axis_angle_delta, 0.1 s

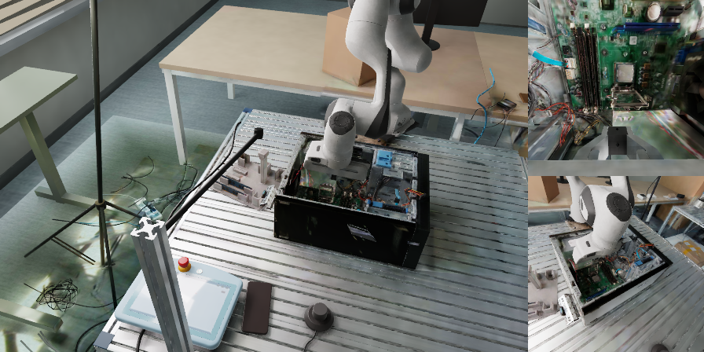R 480 205 117, -23 -20 -95, 61 -79 2, 0. Camera 1258 901 988, -44 -62 -65, -82 58 0

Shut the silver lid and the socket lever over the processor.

position: -0.9 -0.3 -1.2; rotation: 0.58 -0.67 0.47 0.3
